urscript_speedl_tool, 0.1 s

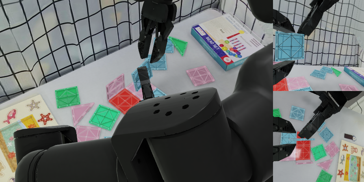R 32 675 686, -18 90 -40, -74 14 66, 29. L 21 722 647, -15 5 99, 17 99 -3, 74. Camera 872, 0 77 64, 100 0 0

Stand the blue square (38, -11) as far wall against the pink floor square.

speedl(in_tool([-0.001, -0.004, 0.035, 0.06, 0.02, -0.05]), a=5) # right
rq_move(255) # right
speedl(in_tool([0.000, 0.000, 0.000, 0.00, 0.00, 0.00]), a=5) # left
rq_move(105) # left
